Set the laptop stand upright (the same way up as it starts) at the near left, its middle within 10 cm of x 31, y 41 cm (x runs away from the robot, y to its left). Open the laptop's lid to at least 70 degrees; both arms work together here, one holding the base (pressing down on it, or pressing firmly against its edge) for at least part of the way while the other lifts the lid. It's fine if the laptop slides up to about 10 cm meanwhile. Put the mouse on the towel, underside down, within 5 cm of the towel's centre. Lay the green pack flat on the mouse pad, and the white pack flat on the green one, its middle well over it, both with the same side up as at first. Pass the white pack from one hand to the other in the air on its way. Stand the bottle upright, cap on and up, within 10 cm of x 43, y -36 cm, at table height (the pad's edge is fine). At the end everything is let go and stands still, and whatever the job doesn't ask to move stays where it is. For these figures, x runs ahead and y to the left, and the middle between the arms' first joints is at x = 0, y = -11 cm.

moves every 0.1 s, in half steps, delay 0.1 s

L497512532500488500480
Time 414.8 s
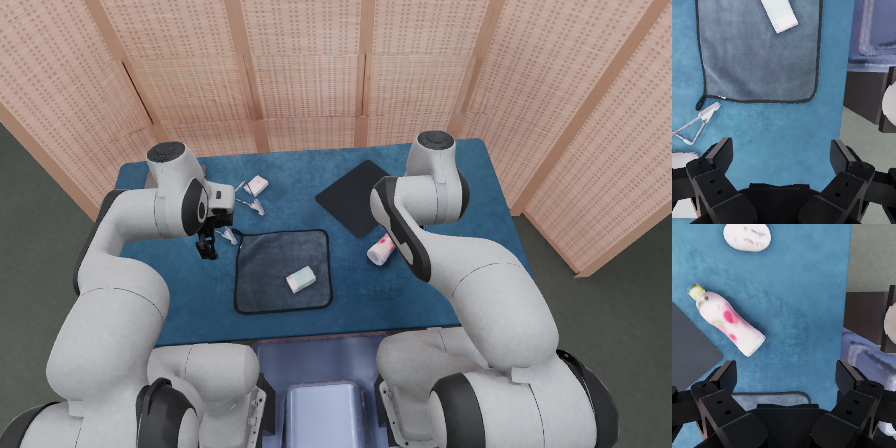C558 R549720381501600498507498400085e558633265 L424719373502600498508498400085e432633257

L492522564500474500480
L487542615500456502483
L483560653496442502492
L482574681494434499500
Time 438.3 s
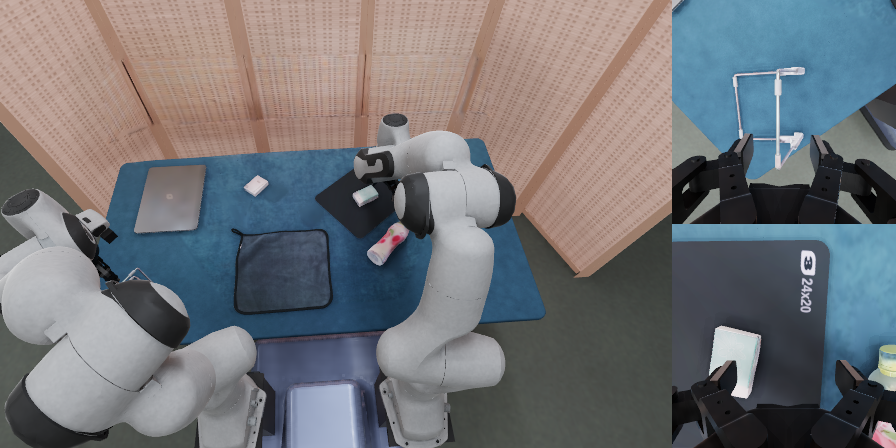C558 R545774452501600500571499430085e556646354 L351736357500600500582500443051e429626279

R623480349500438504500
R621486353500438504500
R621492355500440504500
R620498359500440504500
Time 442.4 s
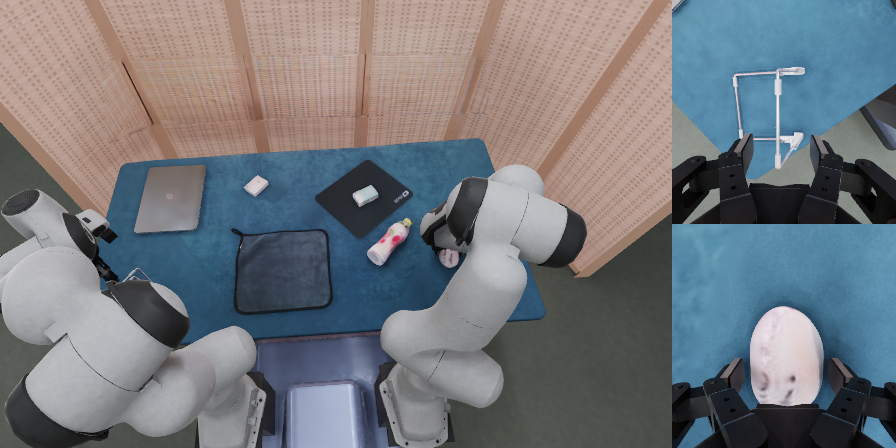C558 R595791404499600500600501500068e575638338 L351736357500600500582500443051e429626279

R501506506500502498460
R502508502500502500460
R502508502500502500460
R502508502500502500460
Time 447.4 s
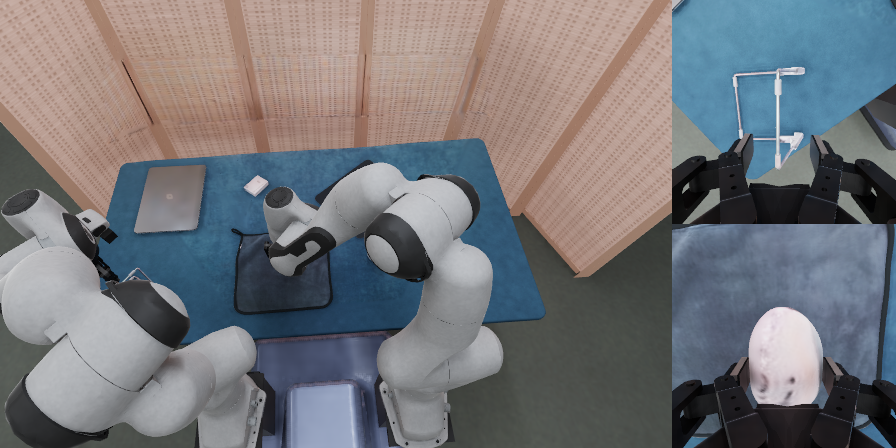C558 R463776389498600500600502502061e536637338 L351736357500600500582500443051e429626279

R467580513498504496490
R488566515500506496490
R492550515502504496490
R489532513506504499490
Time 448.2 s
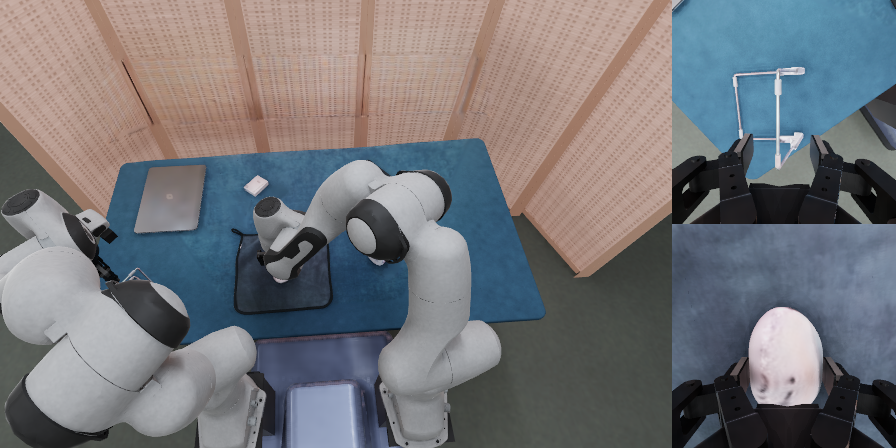C558 R458789389500600497600500501061e530646349 L351736357500600500582500443051e429626279

R498504502506504501524
R498504502506504501524
R498504502506502501518
R498504502506502501509
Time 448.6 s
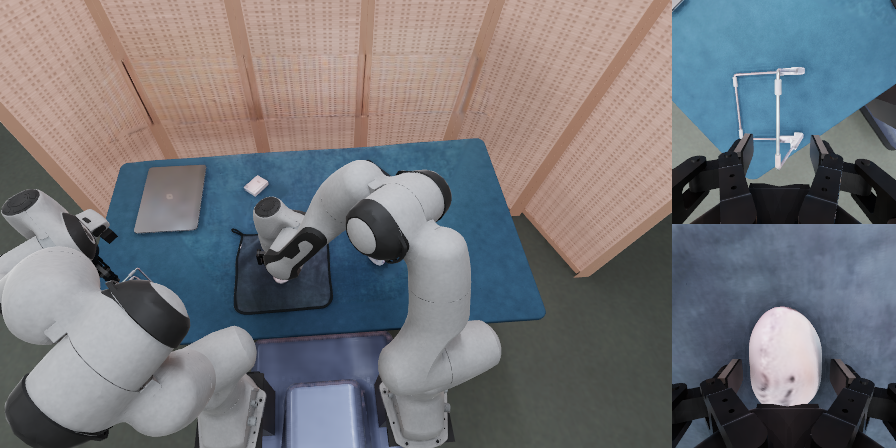C558 R458789389500600497600500500080e530646349 L351736357500600500582500443051e429626279

R498504502506502501500
R498504502506502501500
R498504502506502501500
hold
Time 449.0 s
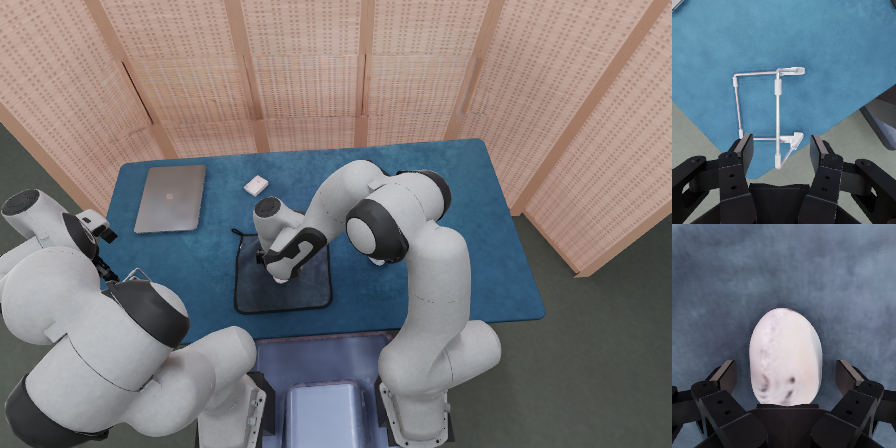C558 R458789390500600498600500500085e530646349 L351736357500600500582500443051e429626279

R498502496
hold
hold
hold
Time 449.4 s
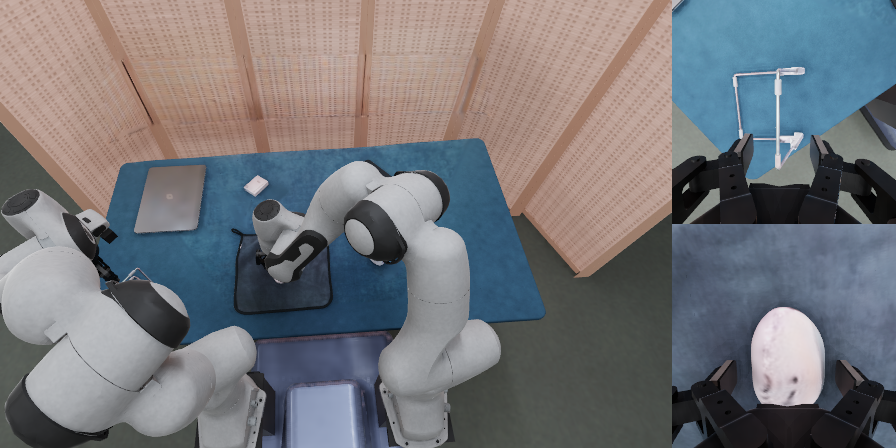C558 R457790389500600499600500500085e529646349 L351736357500600500582500443051e429626279

R502498502
hold
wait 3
R502466500 L517510528502502496534
R502434500 L535520556507502495534
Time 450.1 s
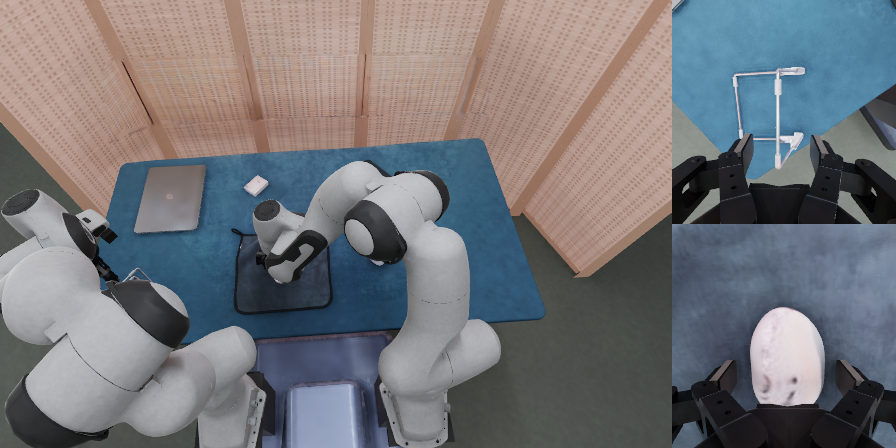C558 R457790389500600500600500499085e530646348 L351736357500600500582500443052e429626280

R534396503500510500500 L561536598511502491531
R572370505498520498500 L580550628513502489523
R626376508498530496500 L590560645513500487515
R664390508499538494500 L594564652513500487507
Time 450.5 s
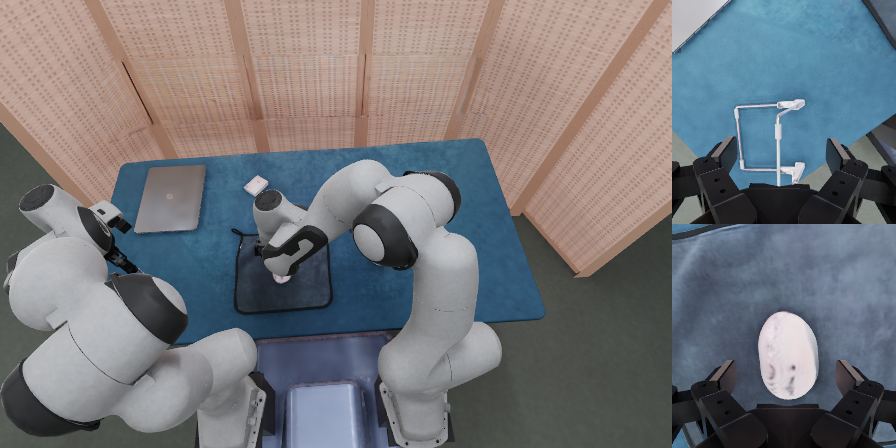C558 R459778392497600500600503491085e533640342 L360739370504600508581501442081e427625283

R675414503499538494500 L590566653513498487500
R669430496497538494500 L587562655513498487500
R636448487496530496500 L583560659513498487500
R602460484496522496500 L581558663513500487500
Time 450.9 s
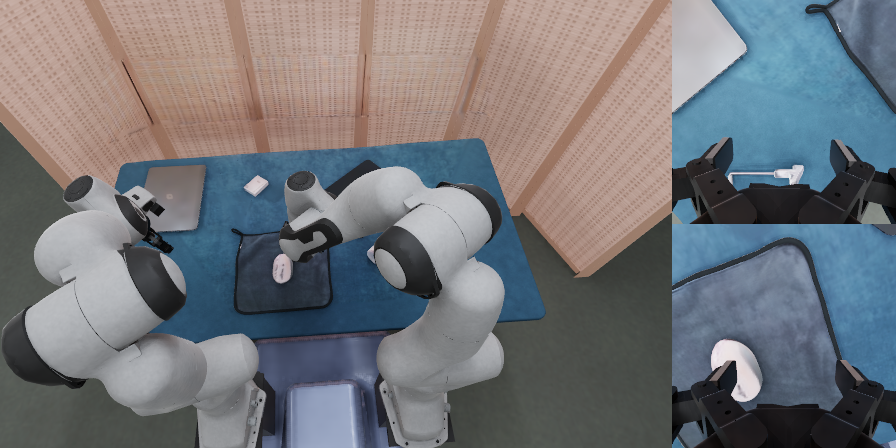C558 R481766396498600501595502470085e541631326 L376748391511598517582501442085e423626296

R562474480496512496500 L580560665513500487500
R534484481496504498500 L582562667513502487500
R518492482 L582564671513502487500
R510496483494498499500 L584566673515502487500
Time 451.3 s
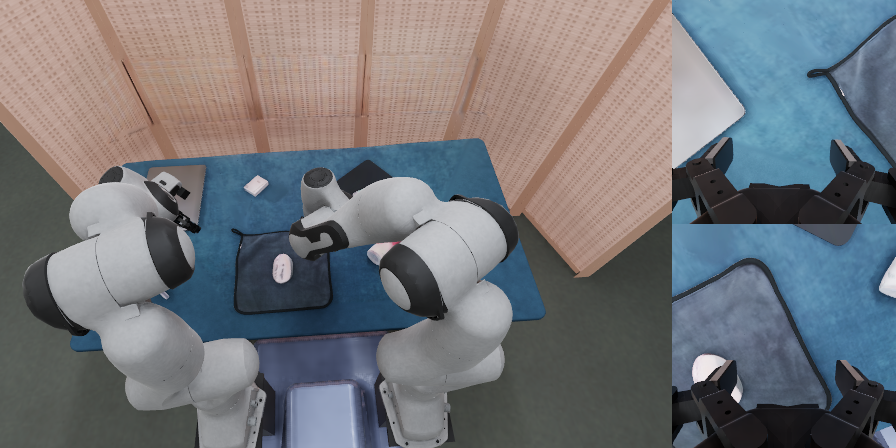C558 R491762396500600503592501462085e543628318 L389755413518595526582500443085e421629313

R508496485494496499500 L585566675515502487500
R507496487494496499500 L587566675517504488500
R507496489494496499500 L589566677517504488500
R505496492 L591566680517502488500
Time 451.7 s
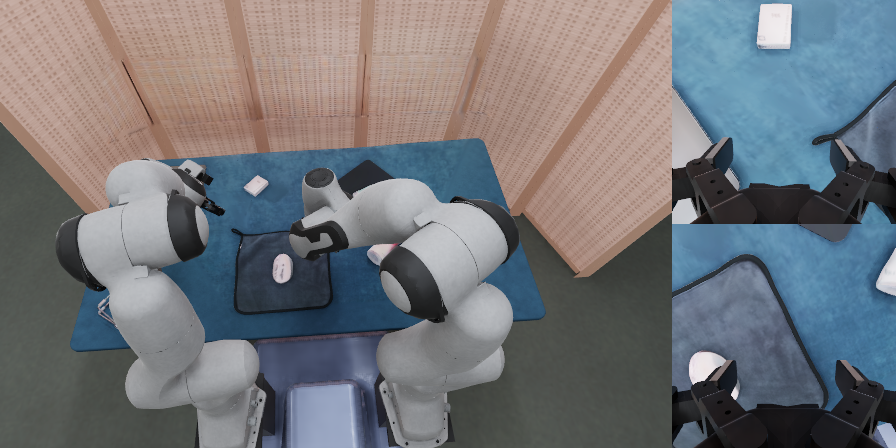C558 R491762395500600501593501462085e543628317 L403764434524591533582500442085e421636330

R502498496 L586562671517502488500
L582560665517502488500
L565550637515502489500
L551540615513502491500
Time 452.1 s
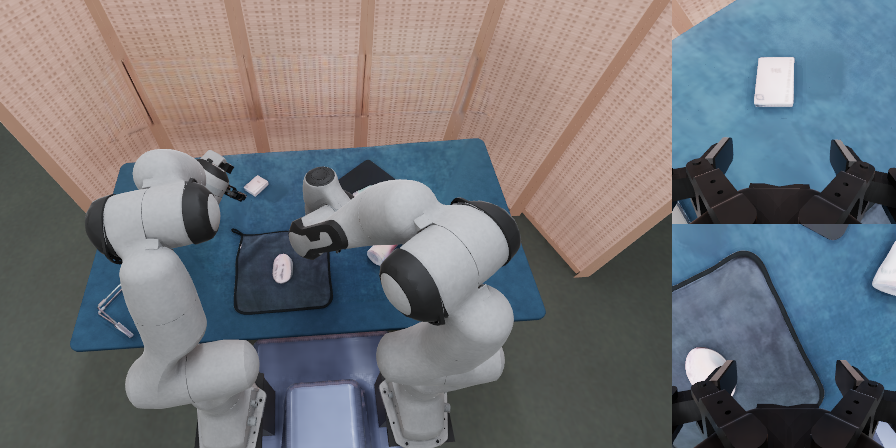C558 R492761394500600500593500463085e543627316 L415771455529587540581499442085e421645344

L530524581509500495500
L519512556506500497500
L512504539
L511498529
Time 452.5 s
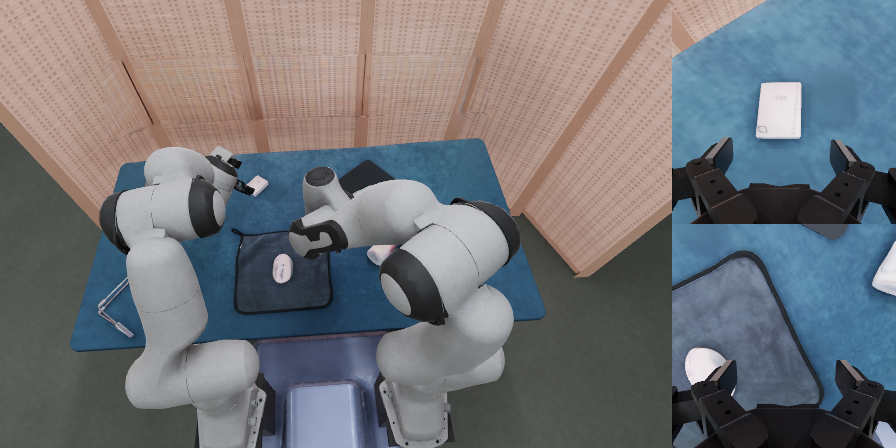C558 R492761394500600500593500463085e543627316 L419776463531585543581499442085e421652351

L512498525
L512500523
L512502519
L511504515
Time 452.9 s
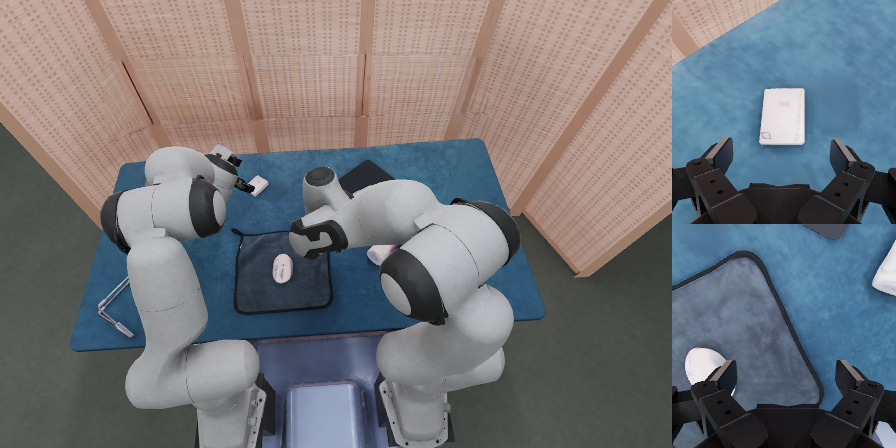C558 R492761394500600500593500463085e543627316 L419775466532584544581500442085e421653352

L507504509
L504502504
hold
L498498498
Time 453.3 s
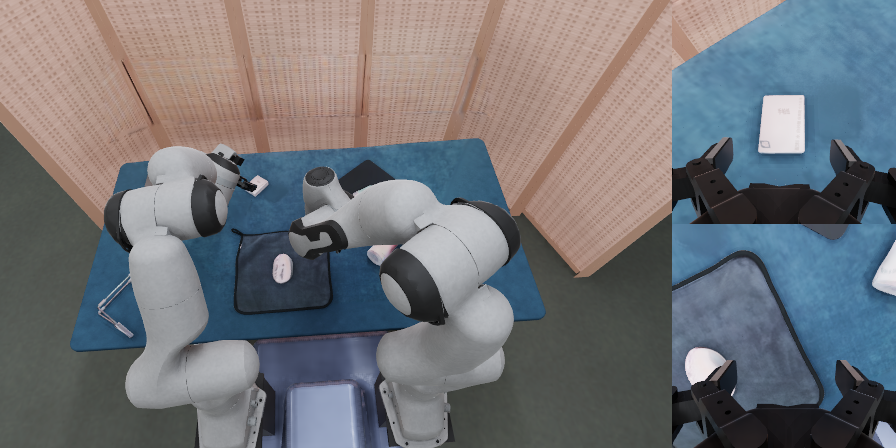C558 R492761394500600500593500463085e543627316 L421776467532584544581500441085e421654353

L498496496
L498496496
L498496496
L498496496
L498498496
L498498496
L498498496
L502524502
L503550510
L507572515
L510586523
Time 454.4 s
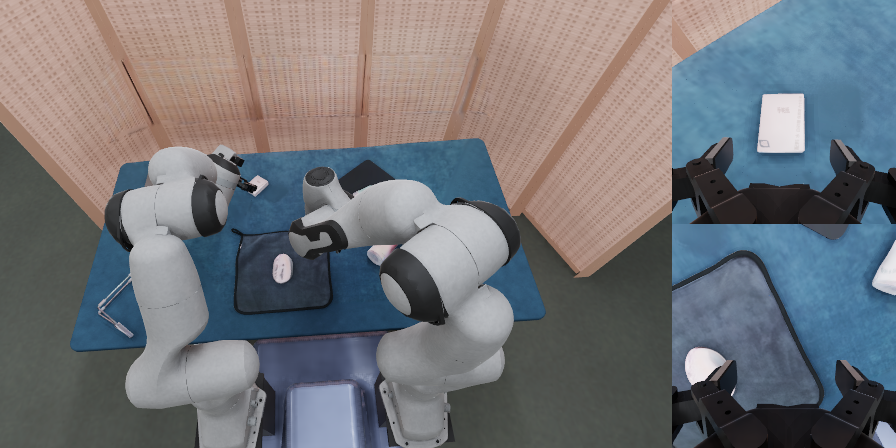C558 R492761394500600500593500463085e543627316 L421778467532584544581499441085e421655354

L511576527
L511560529
L507536527
L504518522
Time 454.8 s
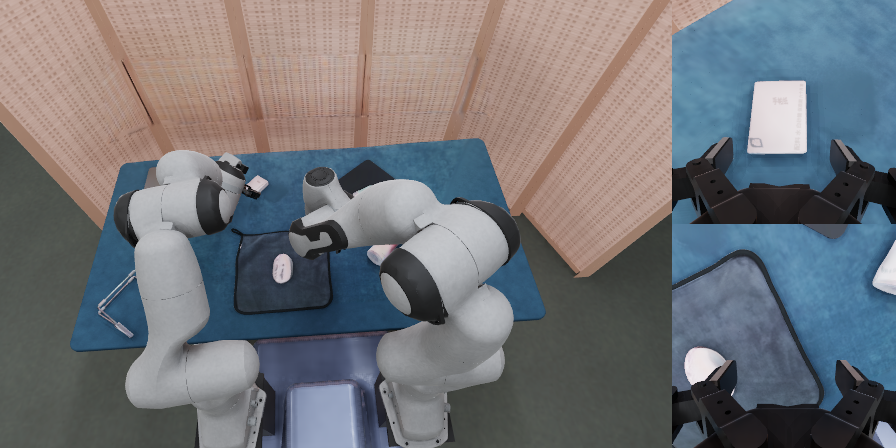C558 R492762394500600500593500463085e543627316 L422788468532585543581499441085e420661358

L500508518
L501506514
L501506512
L501508510
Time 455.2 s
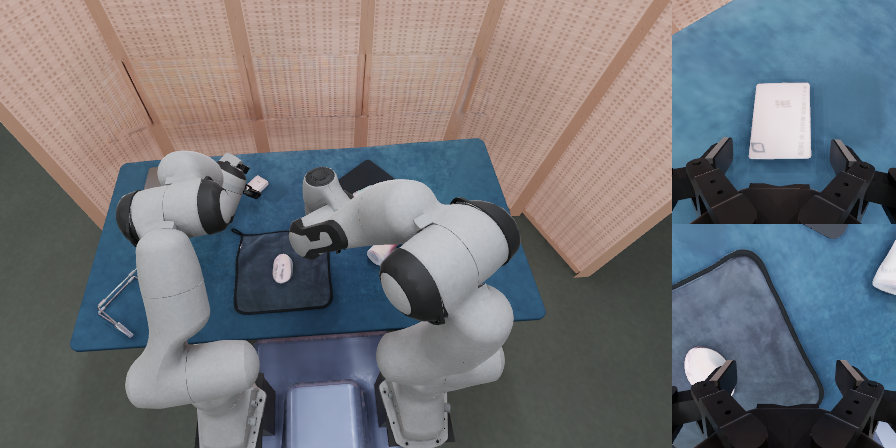C558 R492762394500600500593500463085e543627316 L422789469532584543581499441085e420663359

L501508510502500500460
L501510508502500500460
L501506506500500500460
L500504502500500500460
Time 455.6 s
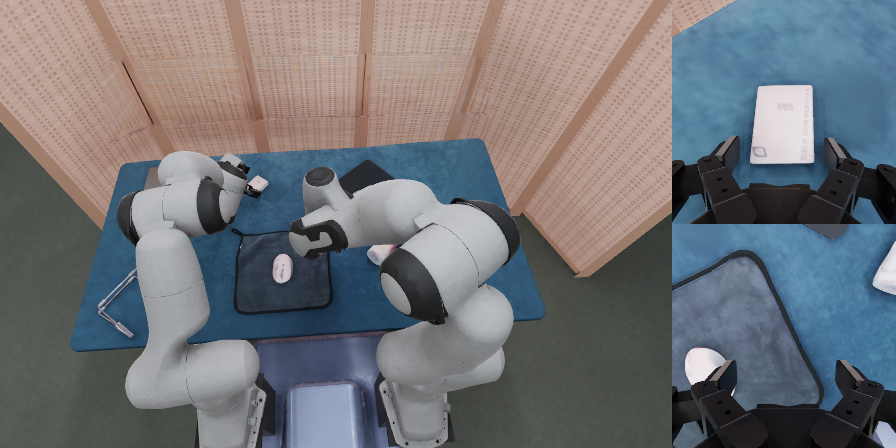C558 R492762394500600500593500463085e543627316 L422790470532584544581500441065e420664360

L500500502500500500460
L500498500500500500460
L500498498500500500460
L502500498500502500460
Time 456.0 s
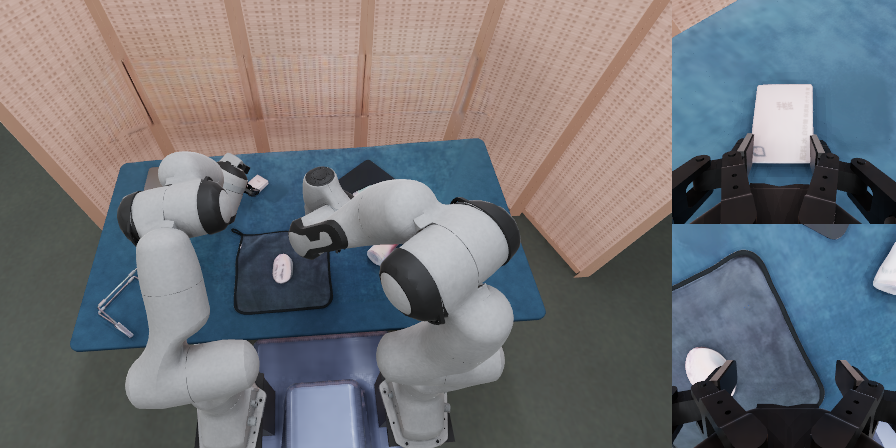C558 R492762394500600500593500463085e543627316 L422790471532584544581500441046e420664360

L500482498500502500460
L500464498500500500460
L500438498
L501414494
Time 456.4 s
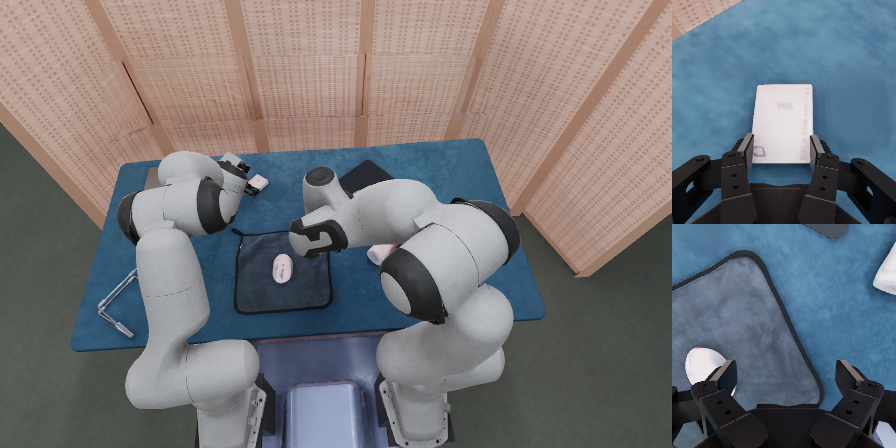C558 R492762394500600500593500463085e543627316 L422789471532584545581501441046e420664360

L501424490
L504446480
L505472470492502499490
L503490466490502499490
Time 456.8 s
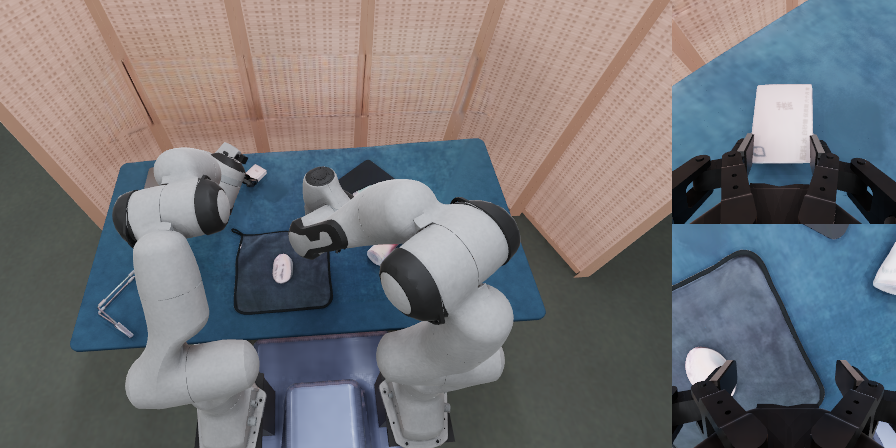C558 R492762394500600500593500463085e543627316 L422780475532582548581503442046e420660358

L503496468490502499490
L503494470490502499490
L502490476494500499490
L504488484
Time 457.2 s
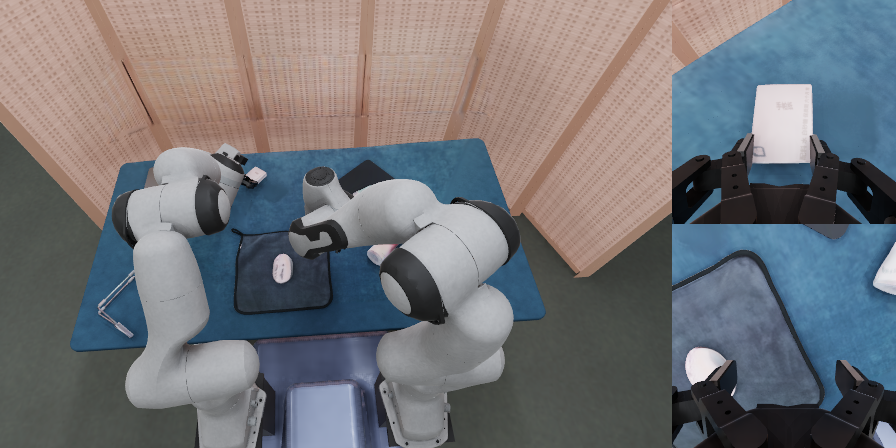C558 R492762394500600500593500463085e543627316 L422780472532583545581501441046e421659357

L503490490
L502496496
hold
L498504504
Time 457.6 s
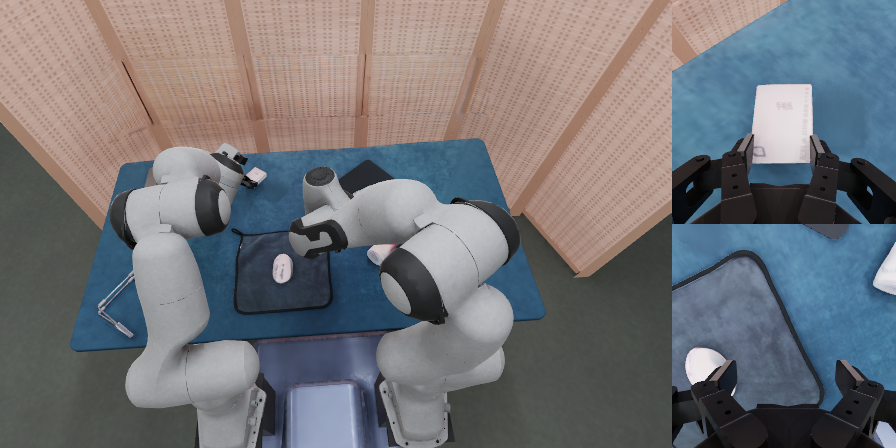C558 R492762394500600500593500463085e543627316 L423778470532584544581500441046e421657355

L498504504
L497504506
L499504506
L499504506
L499504506
L499504506
L499504506
R502494520497512506500 L527496493500514500490
R504490541493524511500 L554486481500526500490
R505482571486542519500 L594472463500544500490
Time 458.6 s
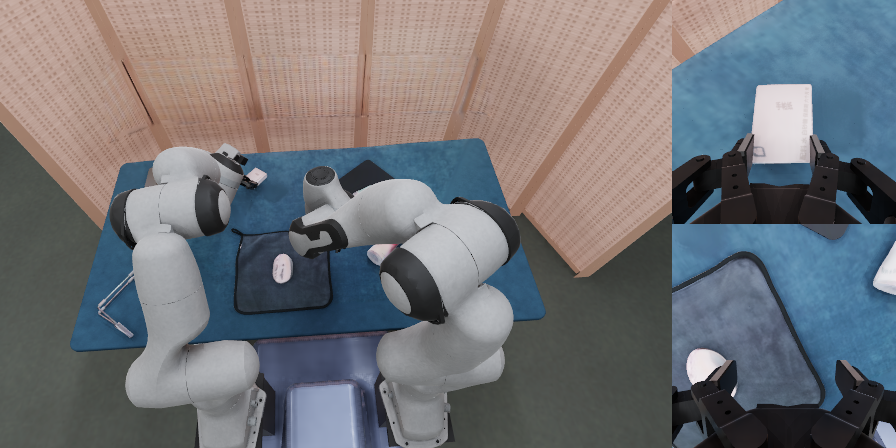C558 R492761396498600499591501460085e543628318 L425779469534584542578499438046e422656355

R507480593480554524500 L626454446502558500490
R506478603475562528500 L644442430504566500490
R503478609473564530500 L648436420504570500490
R499478608471564531500 L647434414504570500490
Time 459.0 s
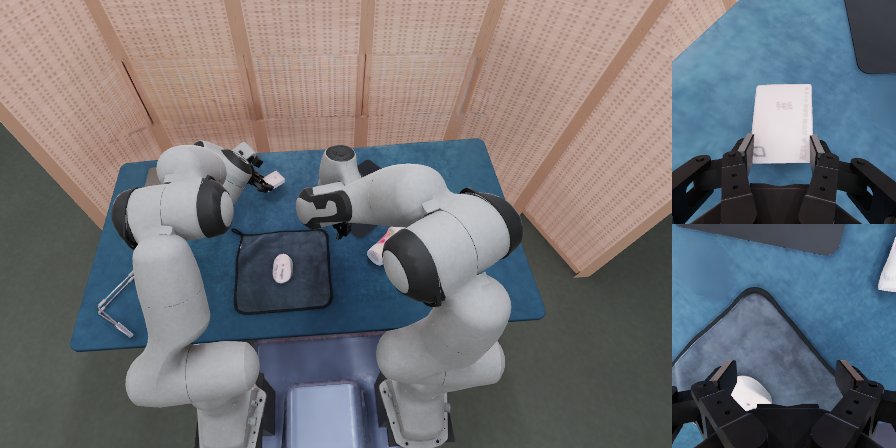C558 R494758409486599496578508438085e545629324 L442775464544584531560498420046e424654353

R494478606471564531500 L643436411504572500490
R492476608471564533500 L633442416504566500490
R490474607473562534500 L622446421504562500490
R487474611473562534500 L595458435504550502490
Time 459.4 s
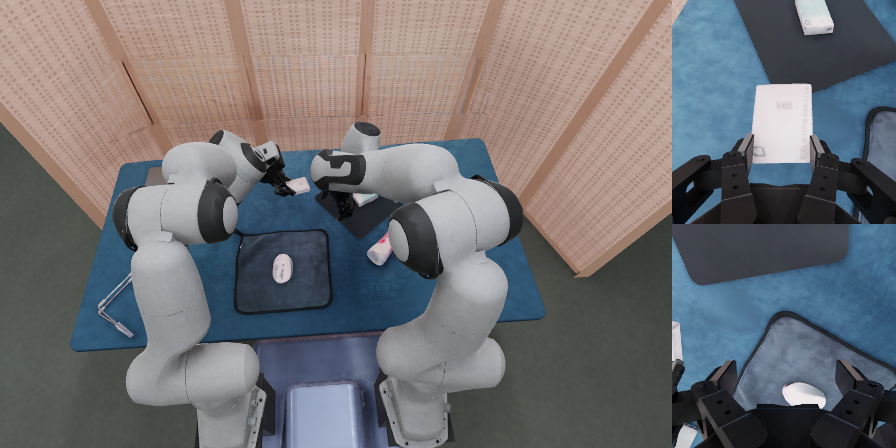C558 R496754425469595492550510414085e549633335 L464767454553584514528498404046e428649348

R483476615473562534500 L571466449504540500490
R472494604475556532500 L540476466504526500490
R461512593477552530500 L516484477504516500490
R446538559482534522500 L504488484504508500490
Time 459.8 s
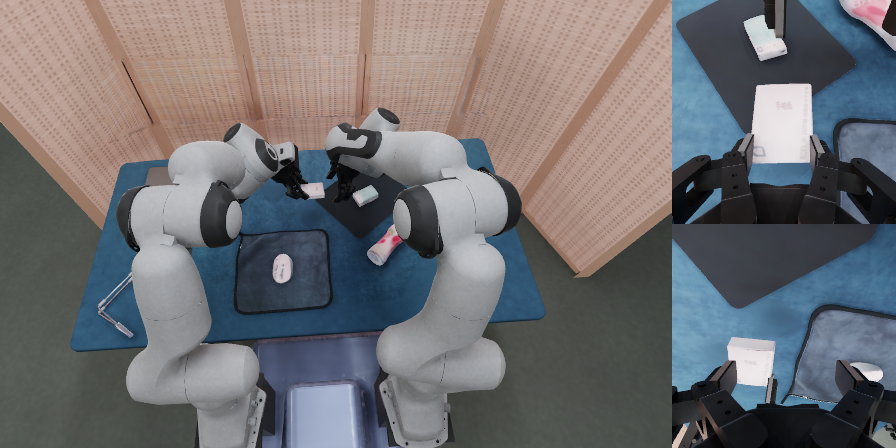C558 R496753442453588496519505402085e552639345 L475763448554584504511498401046e431647346

R436556536488520515500 L499488488502506498490
R438556516495508510500 L501488488
R439546504497504506500 L499488490
R452522501 L499490492
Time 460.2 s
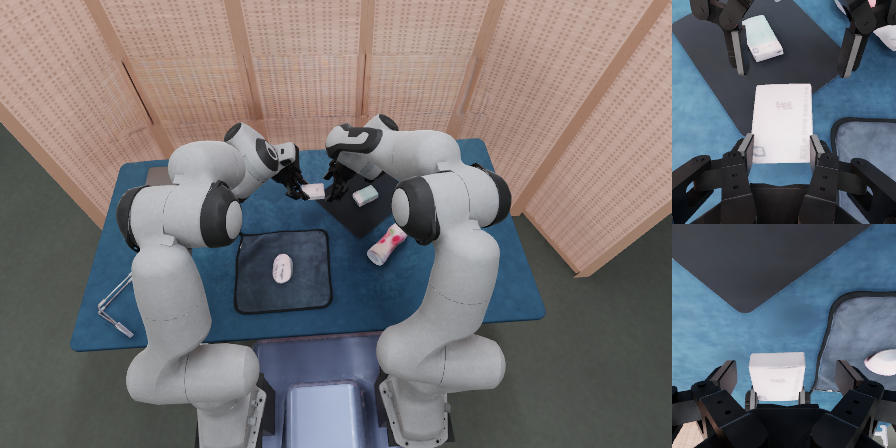C558 R491762446447585495508499400085e553645353 L476763447554584503508499400046e431646346

R465502505 L499492492
R477488508 L501494494
R481482508 L502496496
R483482506 L504500498
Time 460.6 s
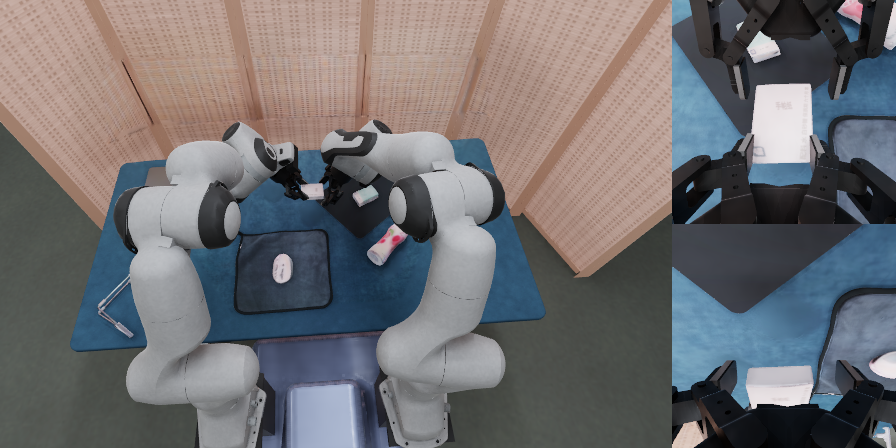C558 R488765446447585495508498400085e552647356 L475762446554584503507499400046e431645345

R483484504
R484488502
R488492501
R494494499 L502500504
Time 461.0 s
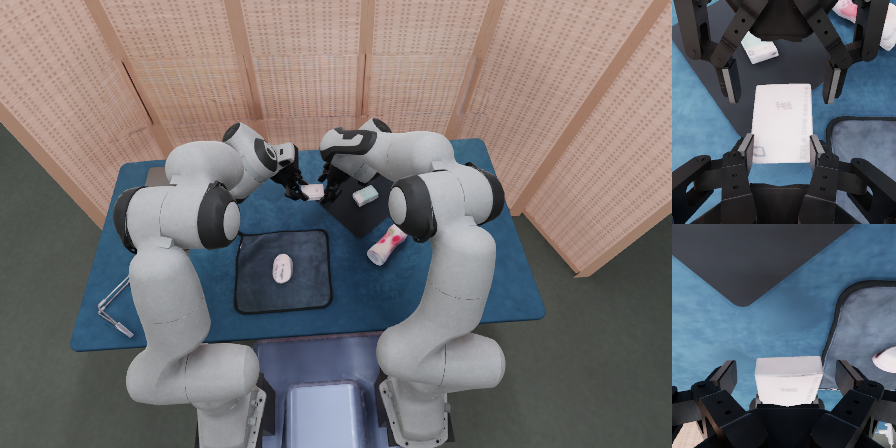C558 R487764447446584495507499400085e552647356 L475762446554584503507499400046e431645345

L502500504
L502500504
hold
hold
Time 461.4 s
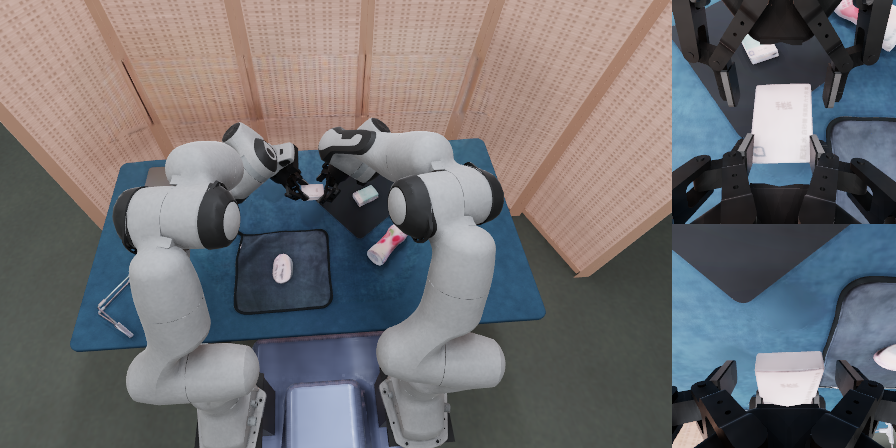C558 R486764447446584496507499400085e552647356 L475762446555584503507499400046e431645345

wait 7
R502500496
R502502496
R502502496
R502502496500500500460
R502502496500500500460
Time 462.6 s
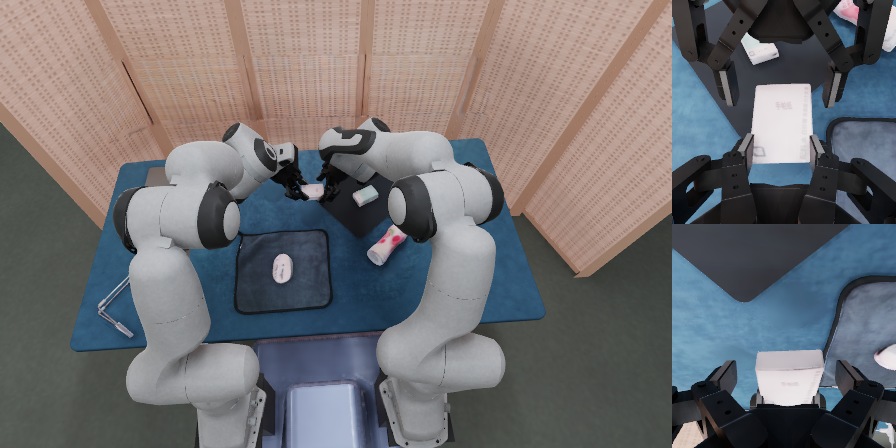C558 R486763447446584496507500400084e552647356 L475762446555584503507499400046e431645345

R502502496500500500460
R502500498500500500460
R502500500500500500460
R502498500502500500460
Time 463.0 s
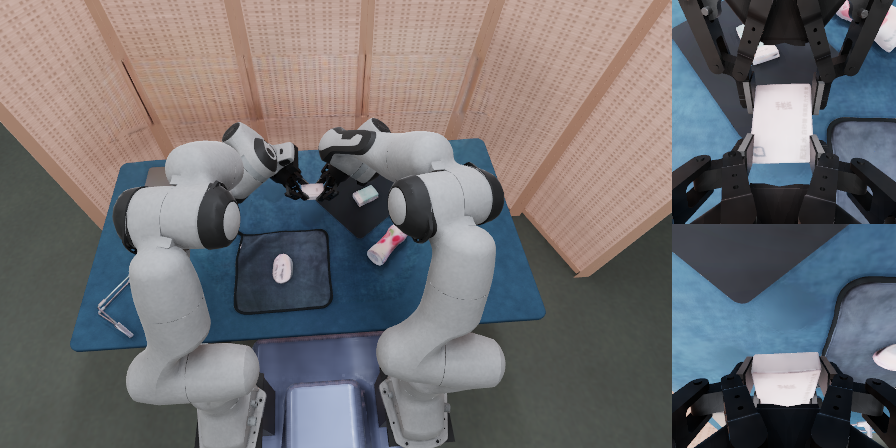C558 R486763447446584496507499400049e552647356 L475762446555584503507499400046e431645345

R500500500500498500460
R500500500500498500460
R500500500500498500460
hold
